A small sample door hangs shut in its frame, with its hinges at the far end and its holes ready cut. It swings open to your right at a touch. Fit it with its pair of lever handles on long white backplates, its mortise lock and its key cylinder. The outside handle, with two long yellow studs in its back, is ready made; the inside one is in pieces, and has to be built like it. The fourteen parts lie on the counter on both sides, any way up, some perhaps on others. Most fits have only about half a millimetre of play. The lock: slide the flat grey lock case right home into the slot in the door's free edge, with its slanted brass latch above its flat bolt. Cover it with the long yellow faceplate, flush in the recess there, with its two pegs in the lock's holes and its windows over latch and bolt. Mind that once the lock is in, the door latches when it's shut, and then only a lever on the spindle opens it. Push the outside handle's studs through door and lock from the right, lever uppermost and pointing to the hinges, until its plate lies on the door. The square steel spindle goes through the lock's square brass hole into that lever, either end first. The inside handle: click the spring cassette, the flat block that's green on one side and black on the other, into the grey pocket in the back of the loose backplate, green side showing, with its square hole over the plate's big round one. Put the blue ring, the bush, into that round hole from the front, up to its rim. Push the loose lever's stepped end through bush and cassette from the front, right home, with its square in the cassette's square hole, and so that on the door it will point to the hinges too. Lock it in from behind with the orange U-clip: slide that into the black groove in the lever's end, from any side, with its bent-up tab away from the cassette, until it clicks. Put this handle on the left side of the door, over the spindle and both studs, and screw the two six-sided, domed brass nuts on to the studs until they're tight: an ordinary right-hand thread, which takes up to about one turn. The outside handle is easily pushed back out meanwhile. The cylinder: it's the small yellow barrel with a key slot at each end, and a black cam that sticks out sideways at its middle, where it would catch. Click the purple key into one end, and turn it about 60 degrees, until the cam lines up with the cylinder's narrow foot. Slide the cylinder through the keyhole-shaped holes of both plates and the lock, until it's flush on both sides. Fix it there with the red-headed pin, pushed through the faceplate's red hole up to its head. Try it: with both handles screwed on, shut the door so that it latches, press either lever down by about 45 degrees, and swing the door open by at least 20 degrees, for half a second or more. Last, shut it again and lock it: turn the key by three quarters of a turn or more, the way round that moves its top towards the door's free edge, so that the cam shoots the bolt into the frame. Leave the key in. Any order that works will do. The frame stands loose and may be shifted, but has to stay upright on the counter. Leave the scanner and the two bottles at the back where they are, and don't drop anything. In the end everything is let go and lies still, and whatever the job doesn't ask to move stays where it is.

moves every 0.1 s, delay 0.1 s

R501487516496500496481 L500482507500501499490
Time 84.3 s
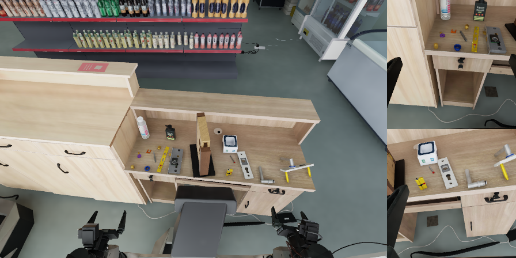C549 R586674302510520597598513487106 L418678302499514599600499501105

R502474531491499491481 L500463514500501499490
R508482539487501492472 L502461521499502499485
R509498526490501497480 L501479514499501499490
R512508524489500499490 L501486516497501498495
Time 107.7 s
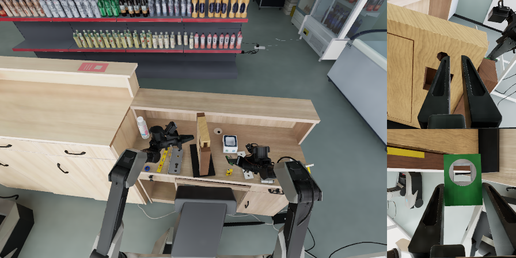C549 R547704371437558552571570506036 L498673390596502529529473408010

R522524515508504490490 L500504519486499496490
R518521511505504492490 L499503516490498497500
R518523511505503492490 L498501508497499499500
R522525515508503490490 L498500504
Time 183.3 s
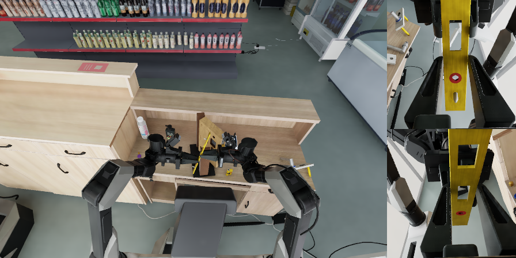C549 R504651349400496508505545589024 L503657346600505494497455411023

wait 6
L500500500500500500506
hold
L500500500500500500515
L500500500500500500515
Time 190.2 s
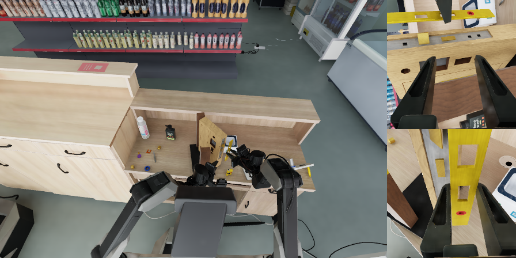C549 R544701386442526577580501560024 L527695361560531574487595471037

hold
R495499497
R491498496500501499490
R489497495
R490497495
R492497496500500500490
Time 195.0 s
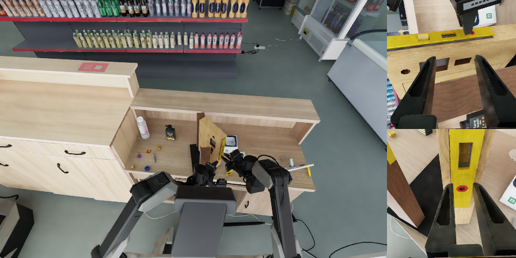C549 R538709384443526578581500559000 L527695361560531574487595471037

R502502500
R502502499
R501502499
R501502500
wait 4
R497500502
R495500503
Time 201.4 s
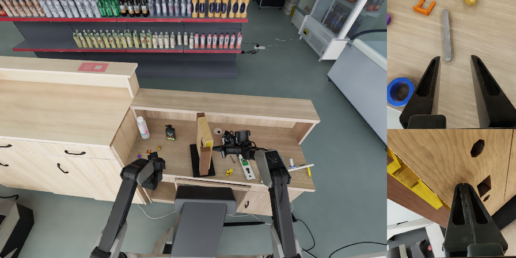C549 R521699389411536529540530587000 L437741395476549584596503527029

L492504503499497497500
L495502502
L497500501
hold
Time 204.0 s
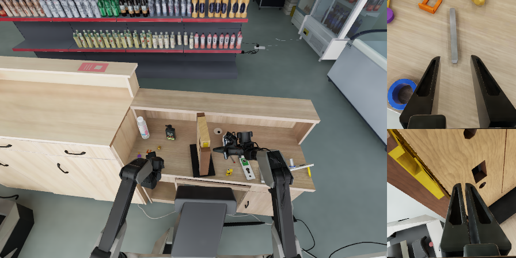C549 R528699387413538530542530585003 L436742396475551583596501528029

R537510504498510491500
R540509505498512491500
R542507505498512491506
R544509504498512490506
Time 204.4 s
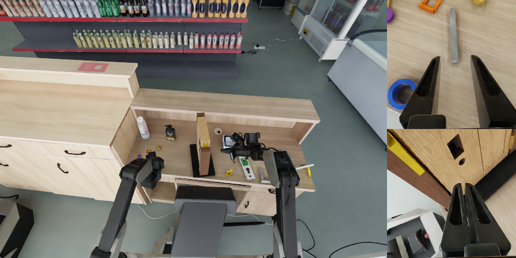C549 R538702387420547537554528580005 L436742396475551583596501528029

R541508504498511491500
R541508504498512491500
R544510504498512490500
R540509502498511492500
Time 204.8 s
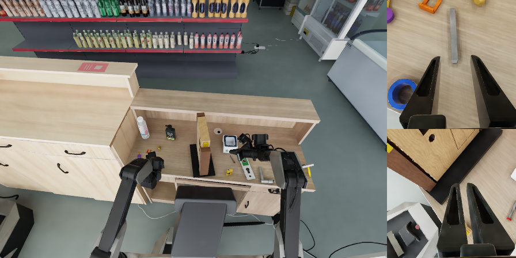C549 R551705387432557545566523571007 L436742396475551583596501528029

R542509502498512492506
R544510502498512490506
R541508503498511491500
R541508502497511491500
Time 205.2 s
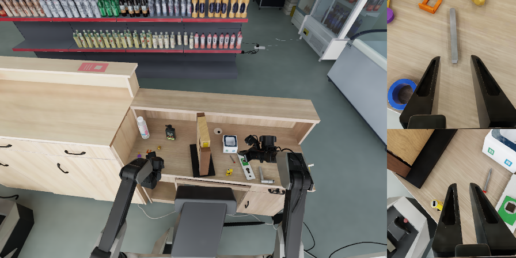C549 R565709387446566552578517560013 L436742396475551583596501528029

R544510501497512490500
R541509501498511491500
R541509500498511491506
R543511499497512491506
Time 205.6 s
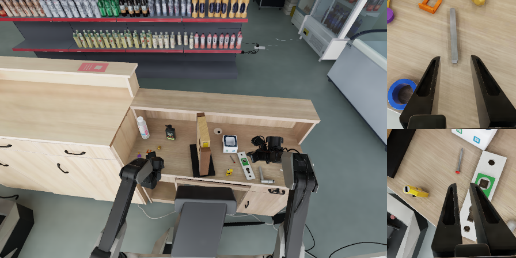C549 R577711387459572556586510550015 L436742396475551583596501528029

R540511499497511492500
R542510499497511491500
R545511500497512490500
R541509500497511491500
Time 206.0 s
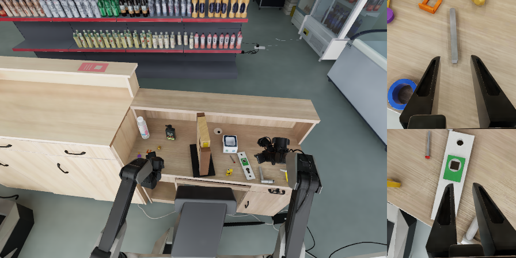C549 R590714387475577558593502538018 L436742396475551583596501528029

R541510500497511491507
R544511500497512491507
R540511499497511492500
R541512498496511492500
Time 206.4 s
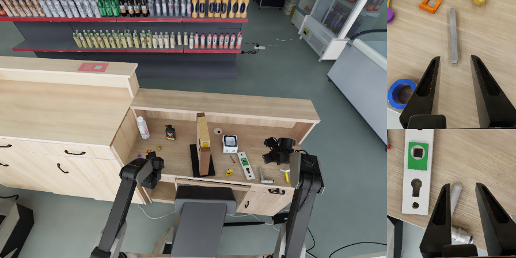C549 R604717387492581558597492525025 L436742396475551583596501528029

R544512498496512491500
R541511498497511491500
R541512497497511492506
R544512497497512491506
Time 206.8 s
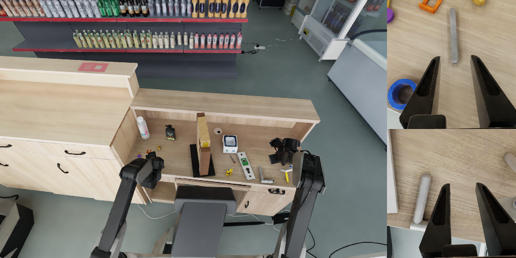C549 R617720386509583555597481513028 L436742396475551583596501528029

R541512497497512492500
R541512497497511492500
R541511498497511491500
R539511497497511492500
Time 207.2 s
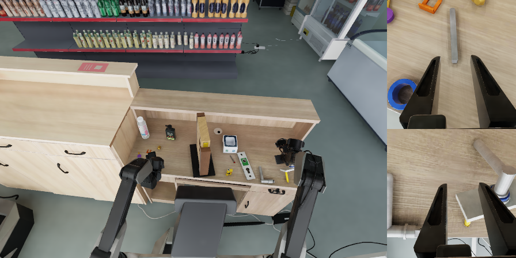C549 R628722386523583551596472502030 L436742396475551583596501528029

R526509496497507495500
R523509495497506496507
R524507496498507495507
R525507496498507495500
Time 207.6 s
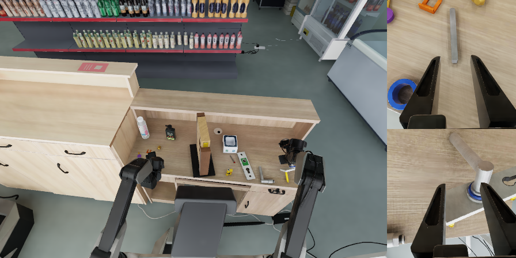C549 R635724386531582547594467496036 L436742396475551583596501528029

R522507495498506497500
R519506495498505497500
R518506495498505497500
R517505496498504497500
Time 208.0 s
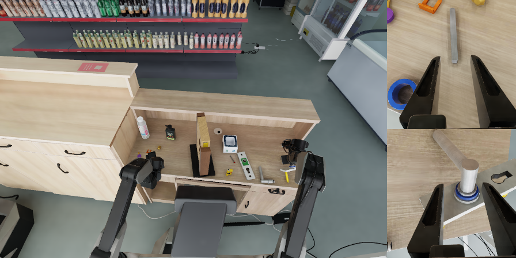C549 R640725386536582545593463492036 L436742396475551583596501528029

R517505495498505497500
R517505495498505497500
R514505495498504498500
R512504495498503498500
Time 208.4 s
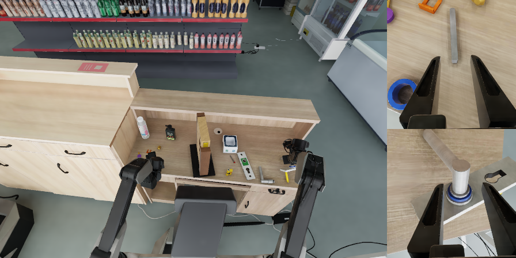C549 R642725386539581544592461490036 L436742396475551583596501528029

R510504495499503499500
R510503495
R509503495
R509503495
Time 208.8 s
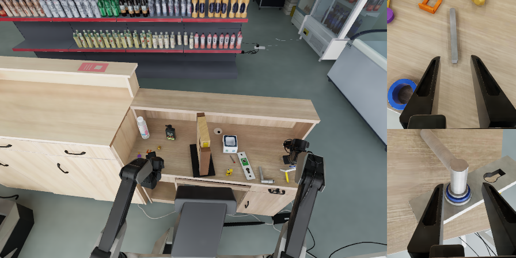C549 R643725385539581543592461490036 L436742396475551583596501528029

R507502496
R504501498
R502501499
hold
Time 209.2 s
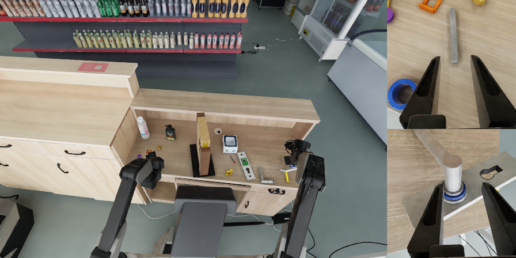C549 R644726384540581542591461489036 L436742396475551583596501528028

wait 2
R502507503499499499500
R503514505
R502513504
R502513502
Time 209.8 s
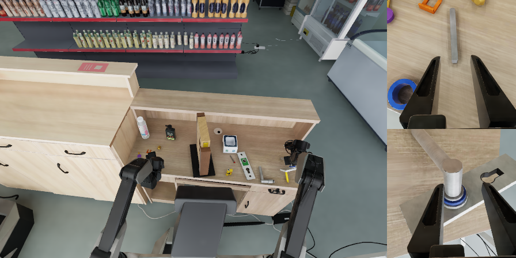C549 R645730385541582541591460489036 L436742396475551583596501528028

R502511503
R502511503
R501510502
R501508502
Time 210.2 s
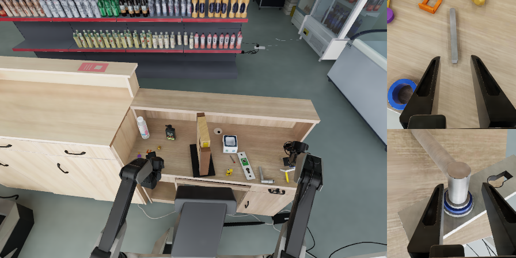C549 R646733386541582541591460489036 L436742396475551583596501528028

R501507502
R501507502
R501508502
R501505501
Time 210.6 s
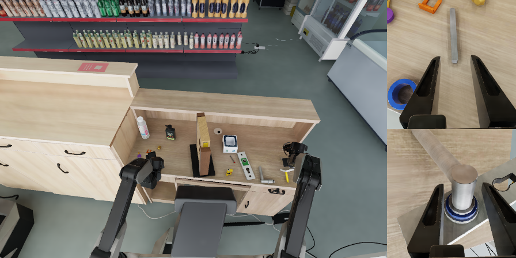C549 R646736387541582541591460489036 L436742396475551583596501528028

hold
R500499501500500500480
R500499501500499500480
R500499501500499500489
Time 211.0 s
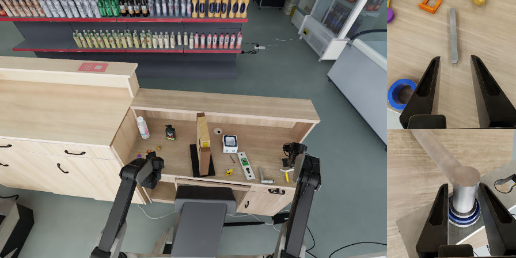C549 R647736387541581541591460489020 L436742396475551583596501528028

hold
hold
hold
R500500500500500500481
hold
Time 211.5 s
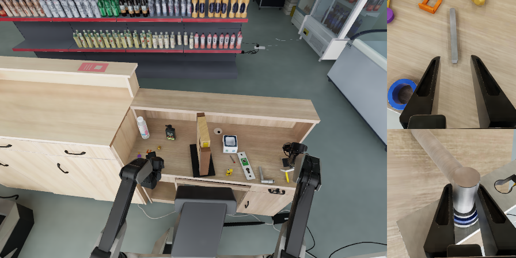C549 R647736387541581541591460489020 L436742396475551583596501528028

hold
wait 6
R499484500
R499469501
R486460504504503506490
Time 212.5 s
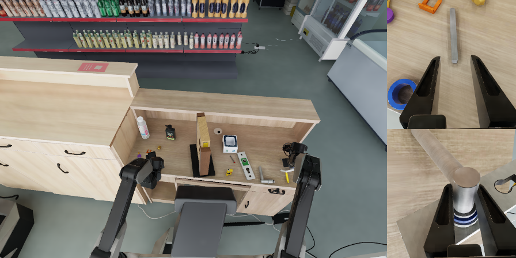C549 R646735385539584537592462491020 L436742396475551583596501528028

R476453511510506511490
R468458510510506513490
R465465510509506513490
R464470507508507513490
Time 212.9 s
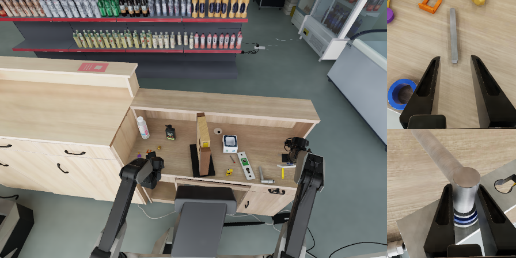C549 R634723387526587542595483475020 L436742396475551583596501528028

R464472506508507514490
R464471507509506514490
R465471507509506514490
R465471507509507514490
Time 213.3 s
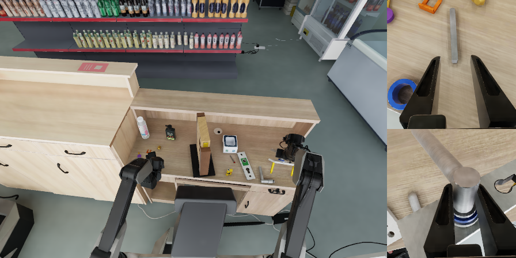C549 R622717388514587547593504465020 L436742396475551583596501528028

R464470506510507514490
R464470506510506514490
R464470506510506514490
R464470507510506514490
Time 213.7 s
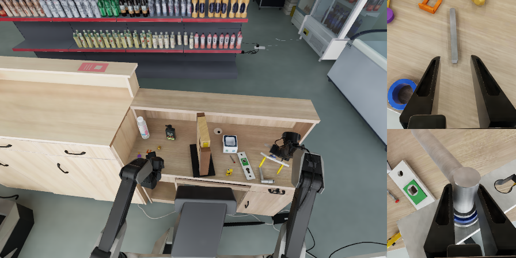C549 R608709390501583556583530454020 L436742396475551583596501528028

R463470506509506515490
R463470505509506515490
R463470505510506515490
R462470505510506515490
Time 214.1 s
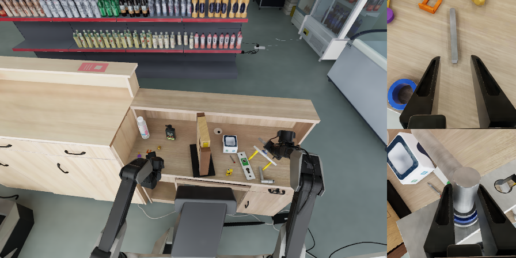C549 R595702391491577564568551448020 L436742396475551583596501528028

R462470505510506515490
R462470504510506515490
R463470504510506515490
R461472504509506515490
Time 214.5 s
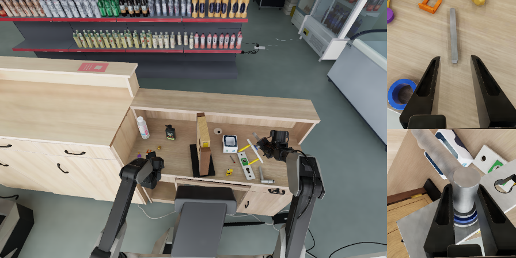C549 R582695393484567572548569447020 L436742396475551583596501528028

R460473504509506515490
R473480503507502509490
R472487504505501509490
R467490507504504513490
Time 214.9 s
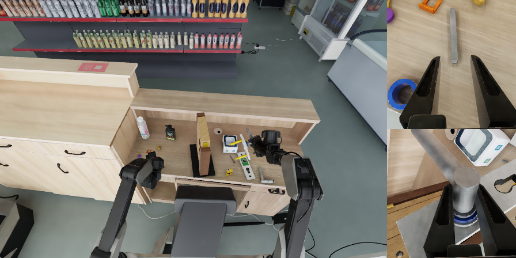C549 R571691395480560578532579448020 L436742396475551583596501528028

R468492506504501511490
R466498506503499510490
R466501508502501512490
R466502508502500511490
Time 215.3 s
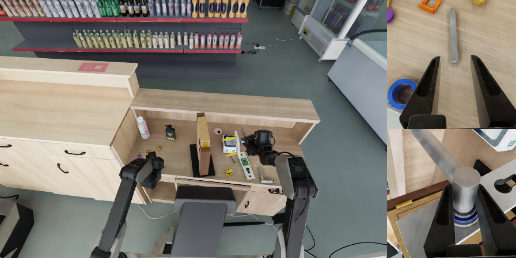C549 R561692397474555579520583448020 L436742396475551583596501528028

R475499506502499507490
R480496506502500506490
R482494506503500507490
R481494506503499506490
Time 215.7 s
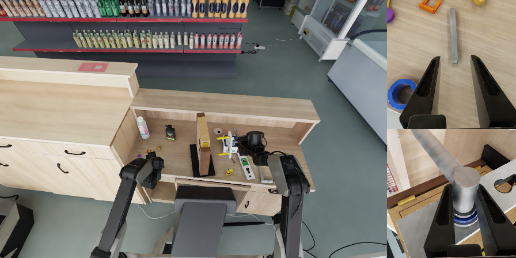C549 R553694398469553579512584447020 L436742396475551583596501528028

R484495505503500505490
R486494504503500504490
R488493504503500504490
R489493504502500504490
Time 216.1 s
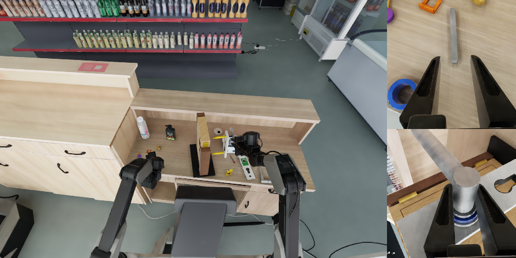C549 R549696399467552579508584447020 L436742396475551583596501528028

R491491504503499503490
R491490503503499502490
R491490502503500502490
R491489502503500502490
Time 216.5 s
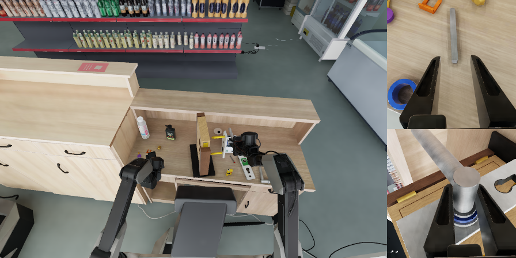C549 R547696399466552578507584447020 L436742396475551583596501528028

R493489502504500501490
R496489503504500501490
R496490503503500502490
R497491502503500501490
